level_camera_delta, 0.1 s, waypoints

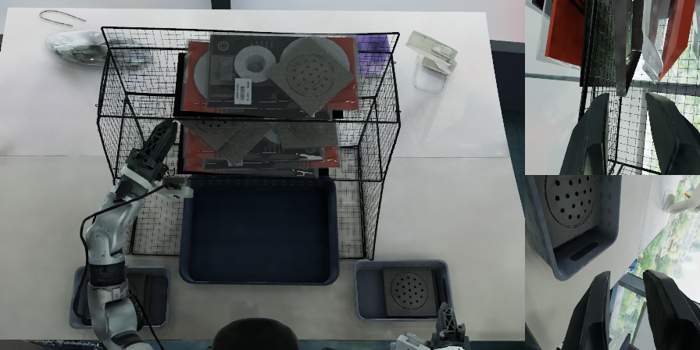R 338 1025 162, 14 51 85, -6 -85 52, 25. L -152 831 445, 51 -27 81, 7 96 27, 26. Camera 1147, 1 92 39, 100 -1 0

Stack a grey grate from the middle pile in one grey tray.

R500501500500501501501 L507497512500500500501
